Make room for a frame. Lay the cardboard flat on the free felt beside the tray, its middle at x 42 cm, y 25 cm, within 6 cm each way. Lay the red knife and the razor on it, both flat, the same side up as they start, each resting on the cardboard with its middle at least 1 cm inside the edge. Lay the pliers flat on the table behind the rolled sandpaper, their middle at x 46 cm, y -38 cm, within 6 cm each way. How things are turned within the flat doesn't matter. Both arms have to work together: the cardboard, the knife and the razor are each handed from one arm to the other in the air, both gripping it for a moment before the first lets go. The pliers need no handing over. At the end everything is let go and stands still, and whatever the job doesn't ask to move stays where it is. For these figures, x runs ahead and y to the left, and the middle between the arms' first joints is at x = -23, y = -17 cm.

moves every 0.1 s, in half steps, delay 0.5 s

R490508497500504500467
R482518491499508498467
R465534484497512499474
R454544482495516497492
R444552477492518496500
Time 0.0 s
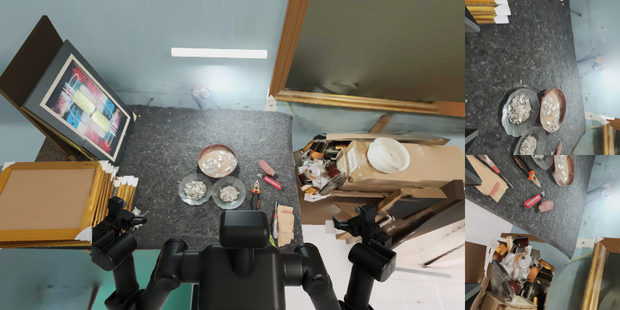C559 R622770346472558577593497536107e607782246 L405773351533558574592498460106e416786256

R436558473490518495500
R433560472485516494500
R438566462480520490500e542286349
R427576453470522491500e585230378
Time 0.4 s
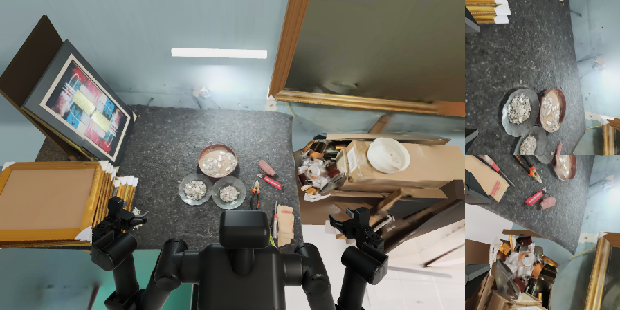C559 R617776344481559578596496527074e601783242 L405773351533558574592498460106e416786256

R416586444462526494500e638172440
R411596437451526498500e667226519
R404610427442528503500e679316591
R403612425432524504500e683396660
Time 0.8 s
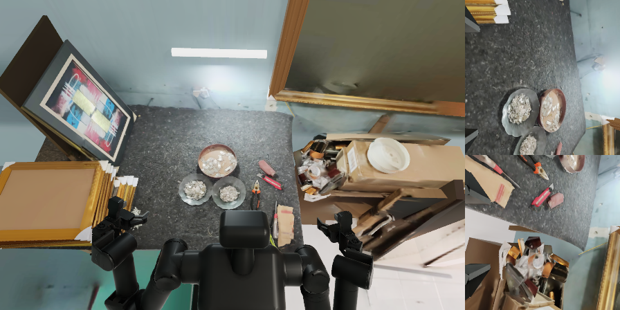C559 R608784342490563577598492519074e598771229 L405773351533558574592498460106e416786256

R405608426427520502500e674450707
R411602431422514501500e649482741
R412596435423510503500e612496756
R428580448434504503500e564500727
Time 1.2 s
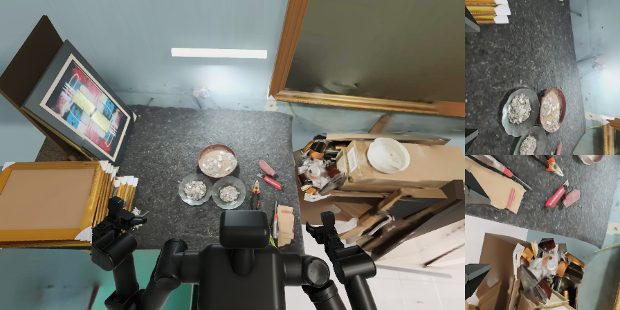C559 R597793338500573568599490511074e616742226 L405773351533558574592498460106e416786256

R444560464449502505500
R463540479463504504500
R474528486472502503500
R487514494486502503500
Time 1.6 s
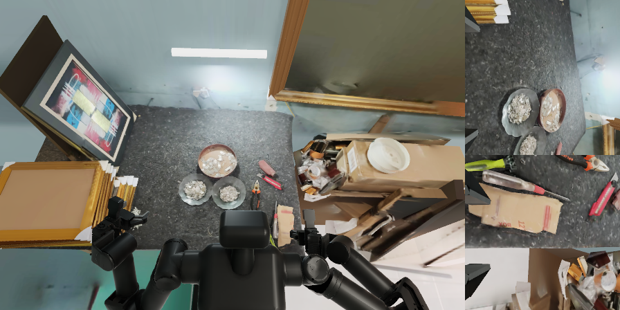C559 R581810328504595531600496500074e638733256 L405773351533558574592498460106e416786256

R496506499
hold
hold
hold
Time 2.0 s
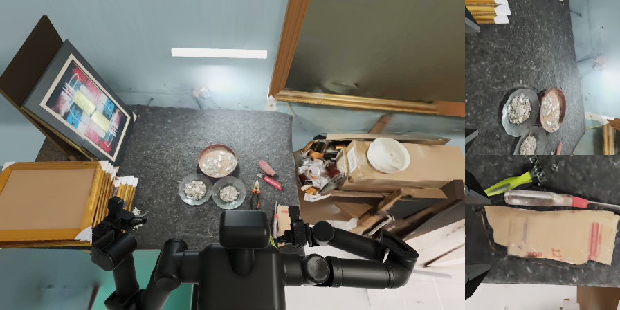C559 R572819323500600501600500498074e644733286 L405773351533558574592498460106e416786256

hold
R500516500
R502532499
R503540497
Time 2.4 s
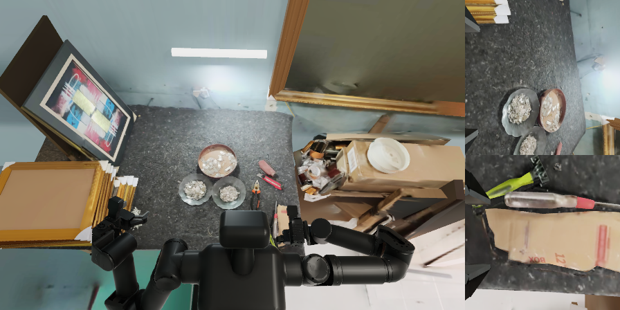C559 R572820323500600500600500498074e644733290 L405773351533558574592498460106e416786256

R501540496
R501530496
R501518496
R497508499
R494504500
R492502501
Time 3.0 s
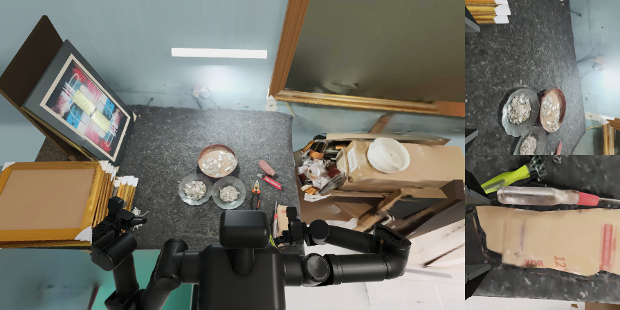C559 R572827323500600501600500498074e643734293 L405773351533558574592498460106e416786256

R491502499
R495502497
R497502497
hold
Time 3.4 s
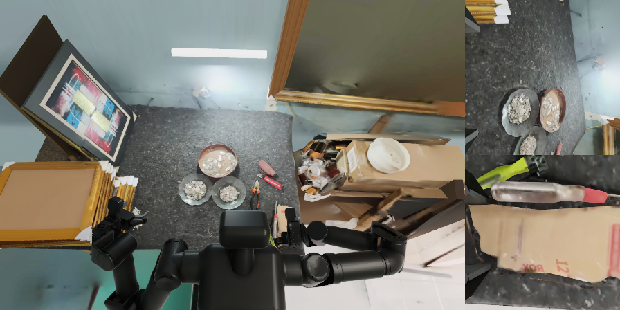C559 R571829323500600500600500498074e643735296 L405773351533558574592498460106e416786256

hold
hold
hold
R500498500
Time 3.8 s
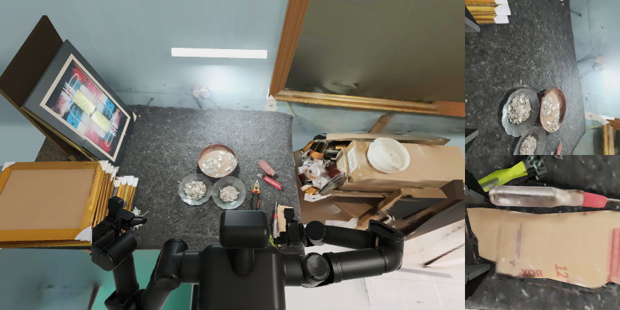C559 R570829323500600500600500498074e642735297 L405773351533558574592498460106e416786256

R500496500
R500496500500498500475
R500498500500498500475
R501498502500500500483
R501500502500500500485
R501500502500500500485
R501500504502500499485
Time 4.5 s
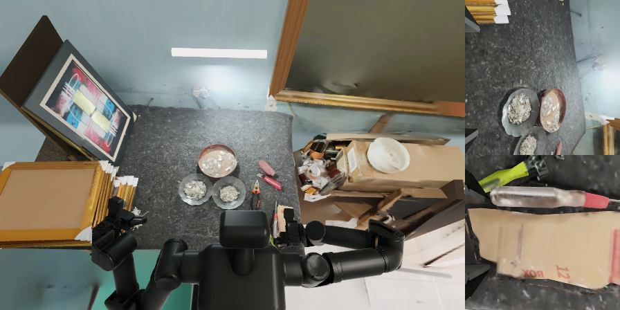C559 R570829322500600500600500498067e642735298 L405773351533558574592498460106e416786256

R503474508504500499490 L528506507499510503489
R504448511508500499490 L556512517497522505489
R489446531516482503490 L598518526496538508491
R477458546518466504490 L623524532496548508500
R466470562522452507490 L637528536494552508500
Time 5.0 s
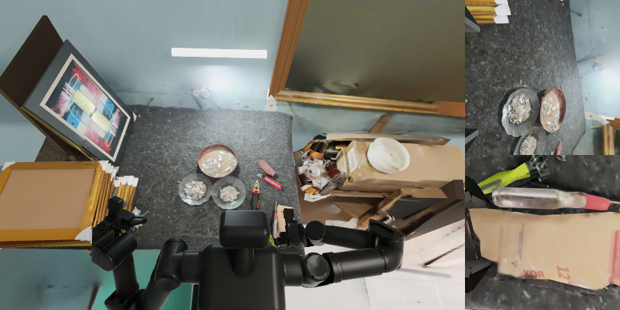C559 R570829322500600500600500499064e642734297 L405773351533558574592498460106e415786257

R461478570522444507490 L637528536494552508500e445476555
R462482574519444506490 L639524535495554510500
R461480572517442507490 L634526535495554510500
R461480572513442506490 L635526537495554510500
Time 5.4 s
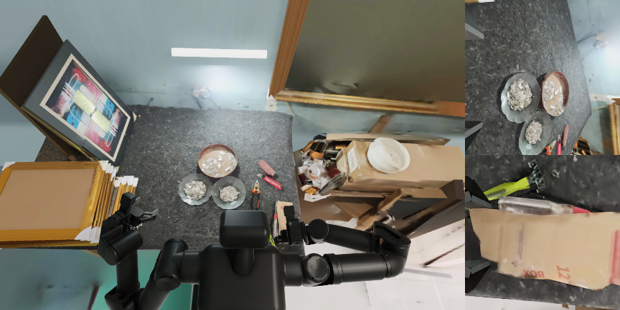C559 R568820327498600508599501511064e642732296 L422776356546562564580501440095e412785260

R461480572510442503490 L633524537495552510500
R462480574506442500490 L631520538498552511500
R461480572504442499490 L632518540499552511500
R461480572503442495490 L630518540499552511500
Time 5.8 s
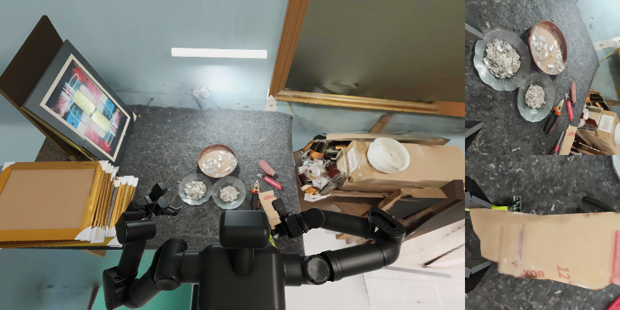C559 R560817340486598517586503551064e639729309 L450782363562567541553502415095e403780274

R461480570502442493490 L629516543499552509500
R458480569503444490490 L605510536498542507500
R459480567505444490490 L584506529500532506500
R467484551503454490490 L544500517501516504500
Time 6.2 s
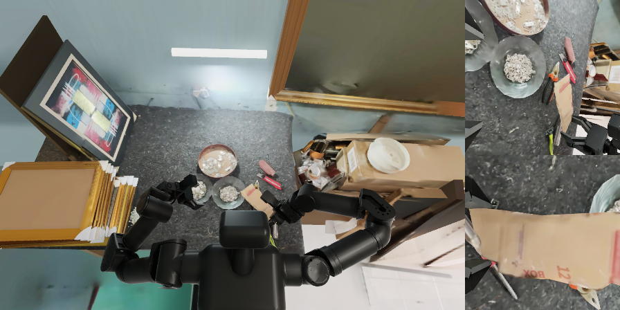C559 R552813354478597512557503582064e630723324 L477788370568572513519501402095e399775301

R477488537504468492490 L515498508
R489496518503484495490 L501498502
R496500506
hold
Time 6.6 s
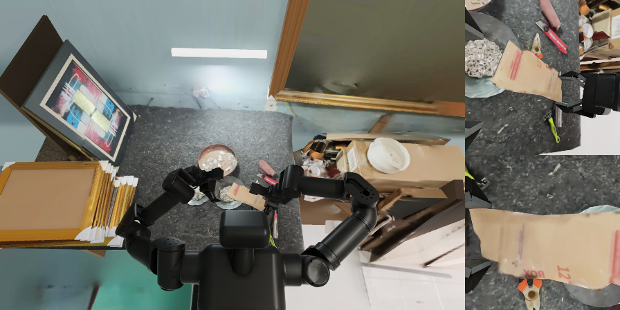C559 R544810368480598504517500599064e619717337 L498792376564576492488499401095e407771323

hold
hold
hold
L510522499
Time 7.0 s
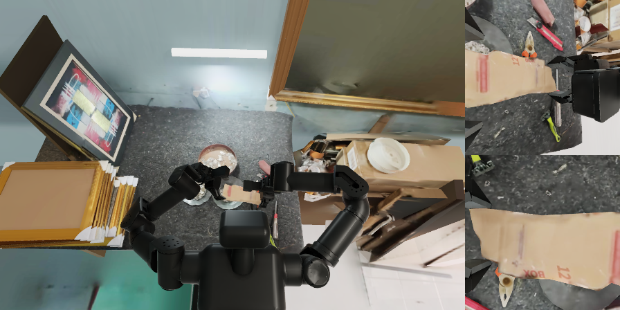C559 R541808372483599503503497600064e612714341 L500792377564576491487499401095e410771327

L519544500
L516548497
L509538497
L504520499499500498468
L501508497499500498468
L498500501500500500477
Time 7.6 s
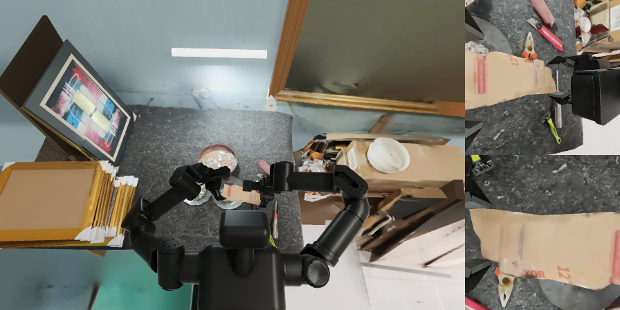C559 R541808372484599503503498600064e612714342 L502795377564577491487500401095e411772327

L499500503500500500484
L499500503500500500484
L498500501500500500484
hold
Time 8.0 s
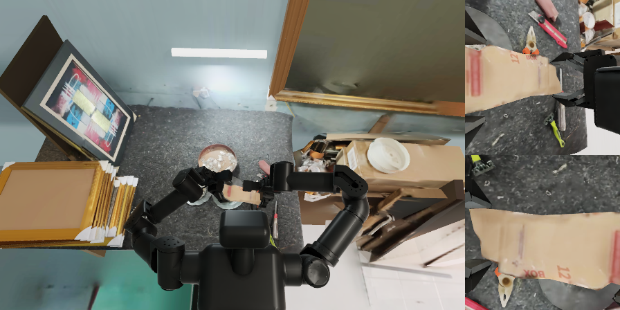C559 R541808372484599503503498600064e612714342 L503800377564576490486499401080e412774325

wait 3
R500500500500500500524
R502500499500500500524
R504486499500500500519 L473500507500498500490
R506472500500500500505 L446500514500496500490
R512466511502504506460 L408506540501474497490
R519468519504508511460 L388508557503456495490
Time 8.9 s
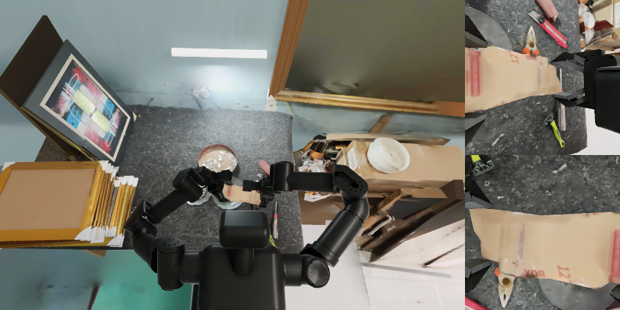C559 R541808372484599503503498600068e612713341 L503800377564576490486499401080e411774325

R531490534506518519470 L376512565503444495490
R537512547509524527490 L376514565503442495490
R544528548508528529500 L376516563501442496490
R546530548505528528500 L376516565501442496490
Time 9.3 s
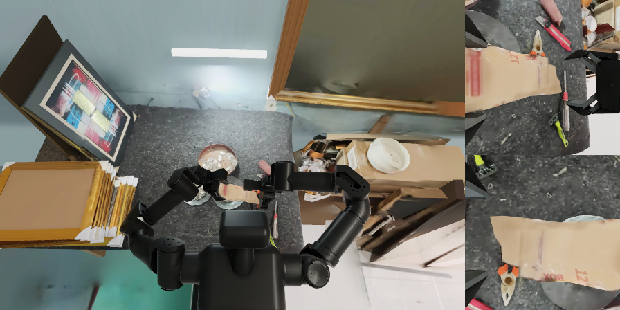C559 R542804372482598503504498600077e615713339 L493800381565575496493500400080e407773320

R546530548505528528500 L381512566502444493490
R546530550506528530500 L383512565502444493490
R548532547506528530500 L383520565502446493490
R548534547507528527500 L385524564504450492490
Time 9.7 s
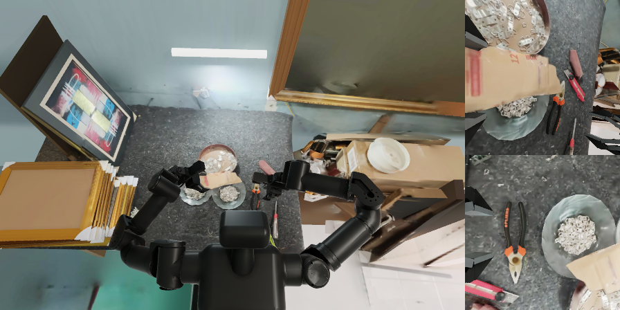C559 R548804381466593513519494598048e625717330 L468801396564573525533503406080e401775309

R544532544506524525500 L386536562502454493490
R543530538504522524500 L388542561502458493490
R533524529502518518500 L392550560503464495490
R525520519502514512500 L393556559503468495490
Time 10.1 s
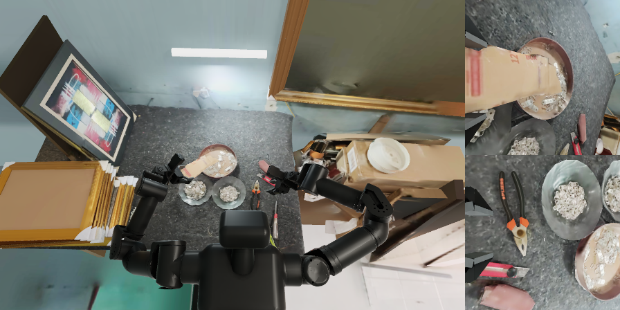C559 R556809392450583525538495592048e632725322 L443803410551570550567503426080e403779305

R512510511500506506500 L416548545501474496490
R507504502 L438536534501480497490
L471516520502490499490
L492506507
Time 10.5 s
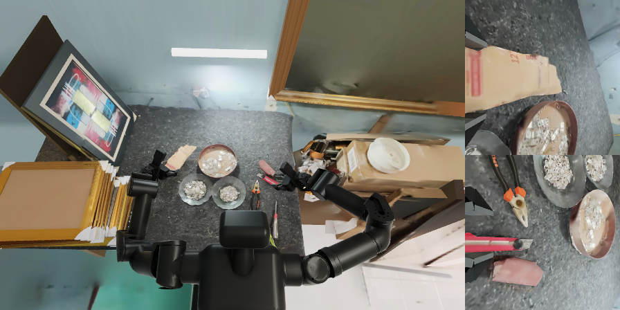C559 R563814400442572537552499585048e635731317 L419812423536567565586502450080e408782306

L501498504
hold
hold
hold
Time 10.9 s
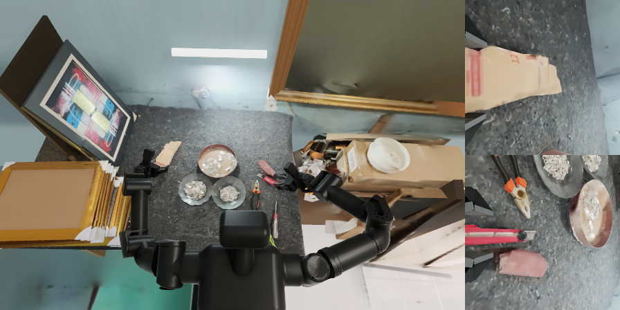C559 R565815402441571538555500584048e635732317 L406820430528566570593500462080e410783310

hold
R499518503 L502514499
R497536505 L502528499
R500552500 L502534499
R501554497 L501534497
R501540496 L501522497
R501526496 L501516497
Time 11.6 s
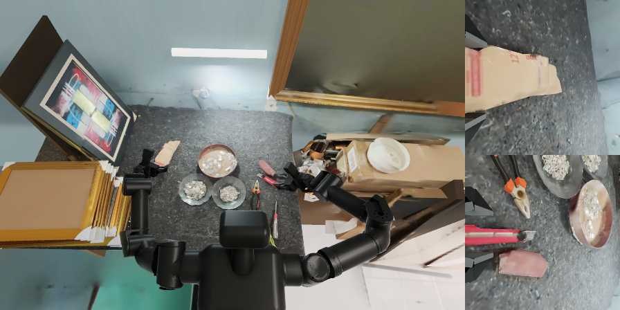C559 R565815402440570539555500584048e635733317 L406820430528565571593501463080e411783311

R502514499 L502508499
R502508499 L502506499
R501504497
R499504498
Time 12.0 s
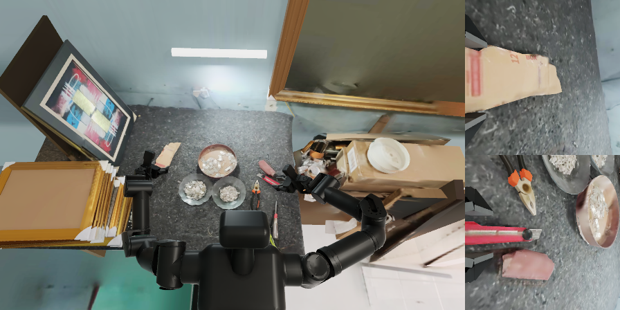C559 R564824402440570538555501584048e633735320 L406825430528565570593501463080e412784311

R499504498
R499504498
hold
hold
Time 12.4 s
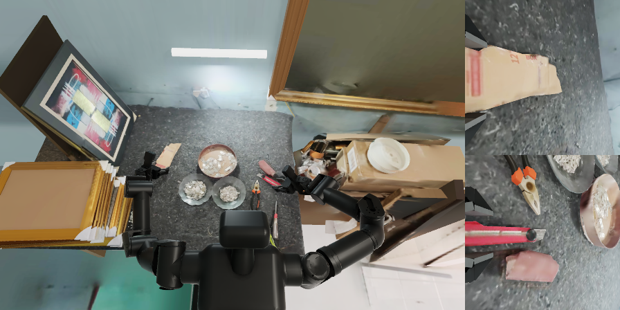C559 R565825402441571538555500584048e633736320 L406826430528565570593501463080e412784311

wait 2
R500500500500500500467 L500500500500500500516
R500500500500500500467 L500500500500500500516
R500500500500500500478 L500500500500500500513
R500500500500500500484
R500500500500500500484
R500500500500500500484
R500482500503500501490 L499472492
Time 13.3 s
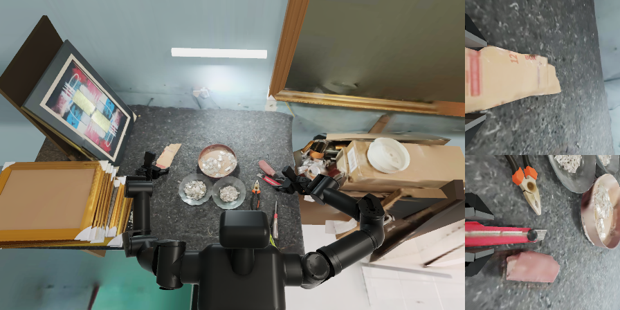C559 R564825402441571538555500584032e633736320 L406826430528565570593501463092e412784311

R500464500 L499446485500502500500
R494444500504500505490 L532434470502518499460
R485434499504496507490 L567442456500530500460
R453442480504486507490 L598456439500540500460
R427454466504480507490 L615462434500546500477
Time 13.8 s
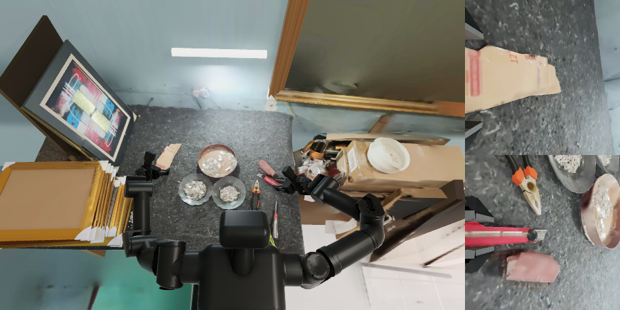C559 R564825402440570538554500584031e633736319 L407826429528566570593500463096e412784310

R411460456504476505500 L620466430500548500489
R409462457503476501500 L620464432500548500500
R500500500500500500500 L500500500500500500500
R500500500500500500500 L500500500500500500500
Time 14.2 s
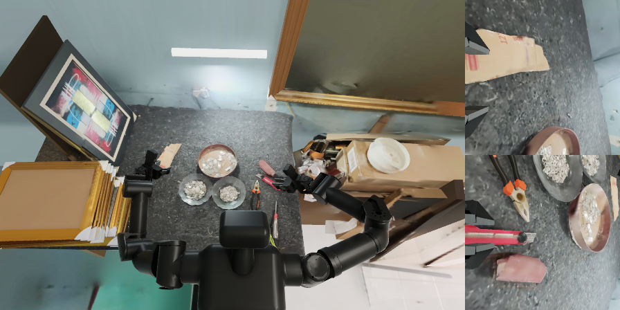C559 R560814400437568537551500586017e635733317 L419813422542565564584500445054e408783305

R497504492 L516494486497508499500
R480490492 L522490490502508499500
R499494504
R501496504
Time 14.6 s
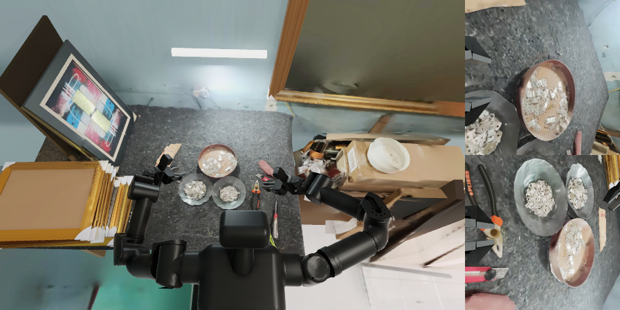C559 R547809393431565530540500592015e634732319 L436808413555565553569500428044e405782301

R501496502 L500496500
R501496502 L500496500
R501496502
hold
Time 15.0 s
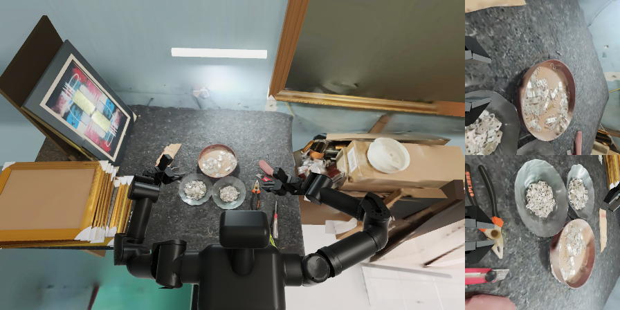C559 R547810392431566529540501592015e634732319 L438808411557565551567499426044e405782301

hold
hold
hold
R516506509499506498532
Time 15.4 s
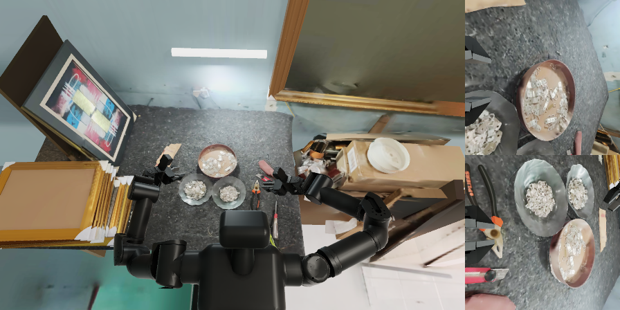C559 R547810392431566529540500592015e634732319 L438808411557565551567500426044e405782301

R534510520499512496532
R560518534498520494522
R575522542497524492506
R567522536497522492500
R551518527498516494500
R525512513497508499500
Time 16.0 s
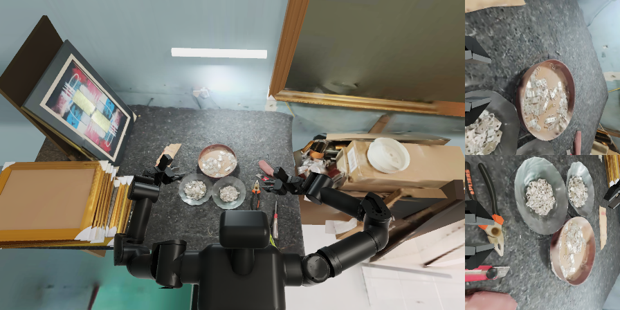C559 R549810394433567532543500590041e634732318 L438808411557564551567500426044e405782301

R511508502
R503506497
R501504497
R501504497
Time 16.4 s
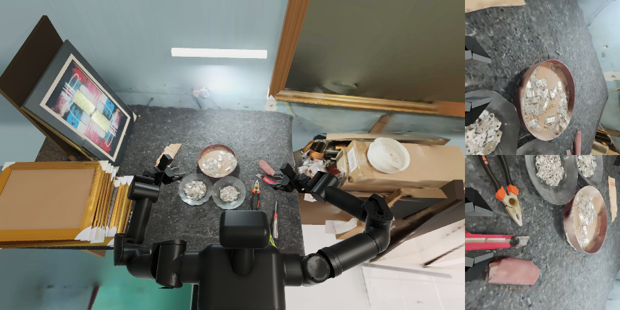C559 R562813401441570540555499583046e635732317 L438808411557564551567500426044e405782301

R501504497
R501504497
hold
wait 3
R500518500
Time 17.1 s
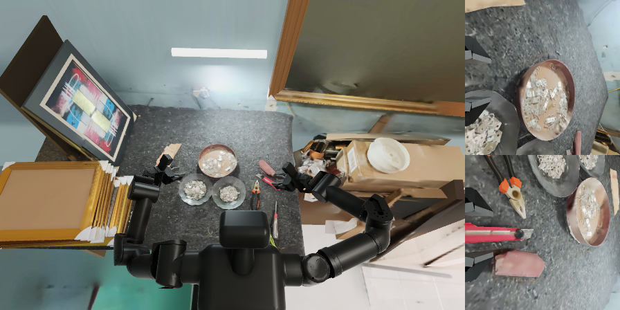C559 R563814402442570540557500582046e635732317 L438808411557564551567500426044e405782301

R498538501
R497550499
R499550498
R499536498
R499524498
R498508501
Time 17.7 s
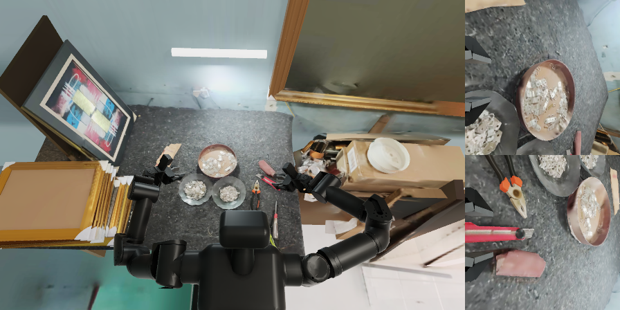C559 R563817402441570541557500582046e635733318 L438808411557564551567500426044e405782301

hold
hold
hold
R498500501502500499468
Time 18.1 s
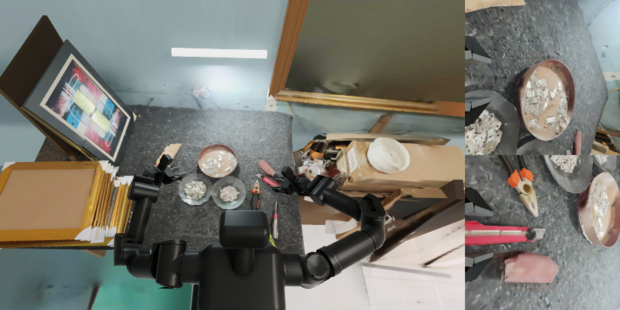C559 R563825402441570540557500582046e633736320 L438808411557564551567500426044e405782301

R498500501502500499468
R497500499500500500478
R497500499500500500484
R497500499500500500484
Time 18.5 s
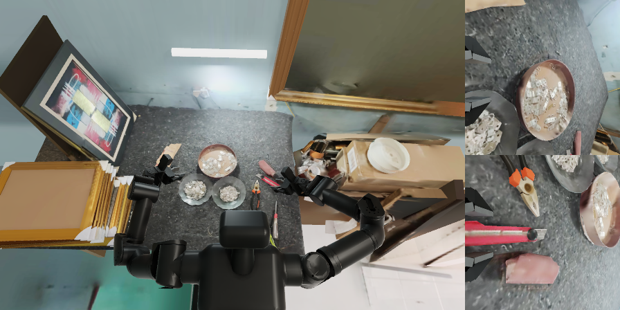C559 R563825402442570540557500582046e633736320 L438808411557564551567500426044e405782301

R500500500500500500484
hold
hold
R500474500501500502490 L523492486500510500500
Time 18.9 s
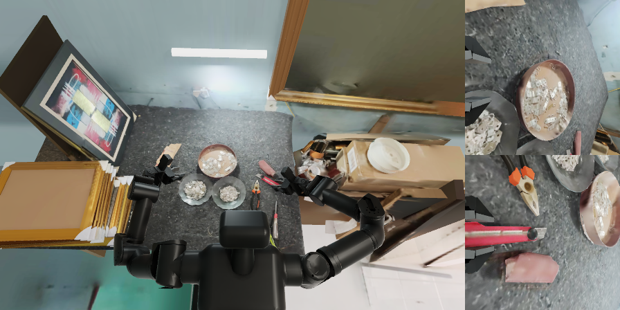C559 R563825402442570541557499582032e633735319 L438808411557564551567500426044e405782301

R500446500503500503490 L548484473500520500500
R471428491506492506490 L582474455500532500500
R442428478507484508490 L605468441500542500500
R410438459505474509490 L615464436501546502500
R392446450504468505490 L616464437501546502500
R381448443503466501490 L616462437502546499500
R381446443502466499490 L614460438502546499500
R384446444501466496490 L614460438503546501500
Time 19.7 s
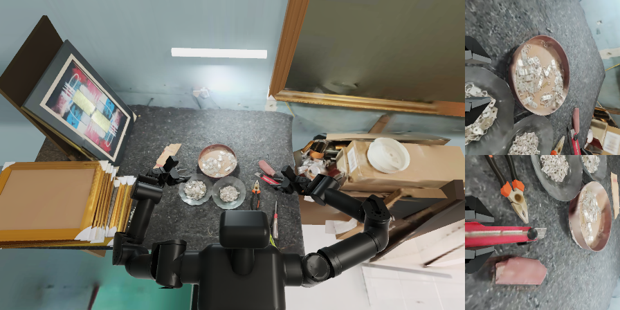C559 R557815398437568539552500585032e634733318 L453803402567564538550499413044e404781302

R384448444502466493490 L616460437503546501500
R405454456503472495490 L593468451502536499500
R428466467503478495490 L569474466502526499500
R466482486501490496490 L535486484502514499500
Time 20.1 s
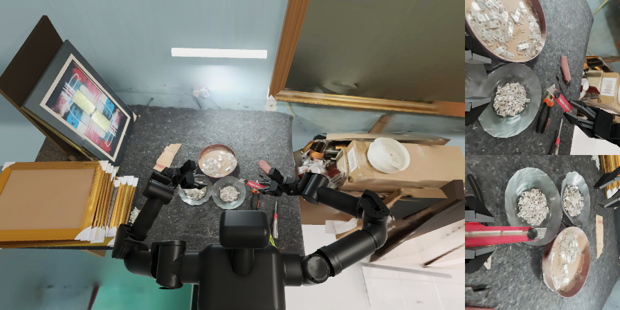C559 R535805387429566524532500595032e631729323 L476796389575564514519499402044e405779307

R486488496 L513494496
R499496504
R499496504
R499496504
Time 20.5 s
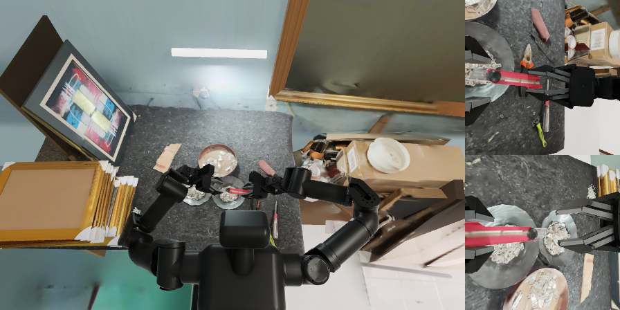C559 R516798377429570509513500599032e624725332 L495789378577564494493499400044e408778315

R499496504
R499496504
hold
Re503508497
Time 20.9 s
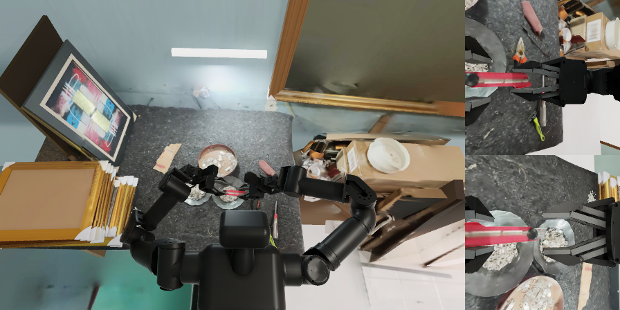C559 R514797376429570508511500599032e622724335 L497789378577564493491500400044e409778317

Re503508497
hold
hold
hold
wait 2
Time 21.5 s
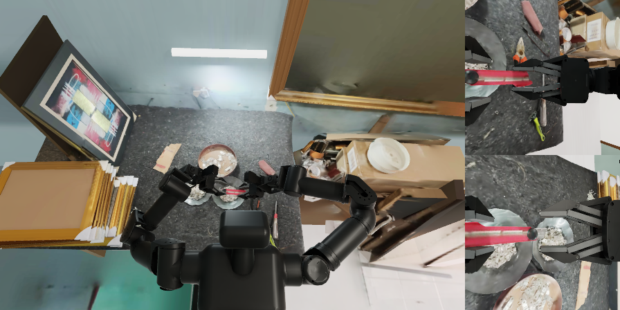C559 R514796377429570509511499599032e622724335 L497789378577564493491500400044e409778317

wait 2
L513520502
L528538503
L527540497
L518532496
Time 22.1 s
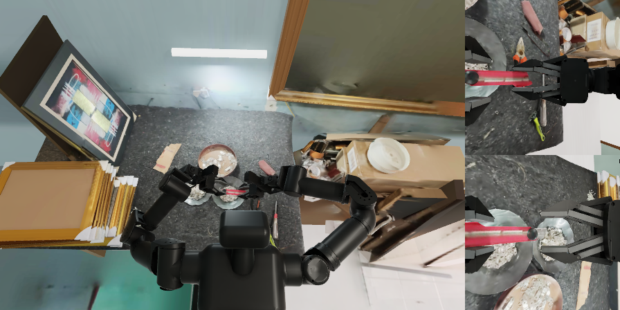C559 R514796377429570509511499599032e622725334 L497789378577564493491500400044e410779317

L506518500500500500465
L502506499500500500465
L500502500501500502476
L500502500500500500485
L500500500500500500485
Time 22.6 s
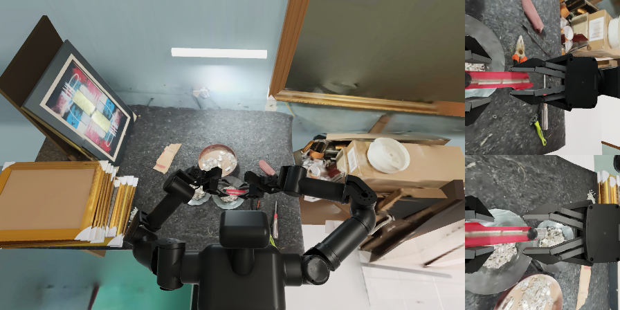C559 R514796377429570509511499599032e622725334 L501795378577564493491501400044e412781317

L498500501500498500485
hold
hold
hold
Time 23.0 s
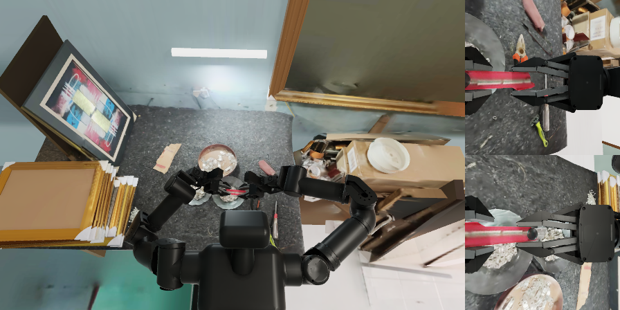C559 R514797377429570509511499599032e622725334 L502796378576564493490501400024e412781316

hold
R500500500500500500524
R502500499500500500524
R516486497501500504519 L473500507
R530474494500500506505 L446500514500498500490
R545486472497516505477 L414504546498474501490
